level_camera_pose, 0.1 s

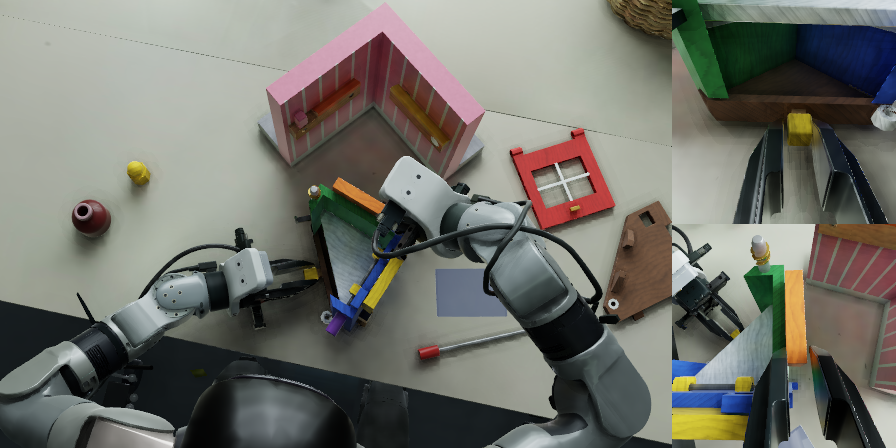R 57 784 220, -60 71 36, 53 2 85, 13. L -34 910 171, 94 26 23, 24 -2 -97, 16. Camera 936, 0 97 25, 100 0 0
R514696305440571536553502585013 L491728293594526523524498403016

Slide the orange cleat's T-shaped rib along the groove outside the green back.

R516696304439571536553502585000 L491728293594526523524498403000
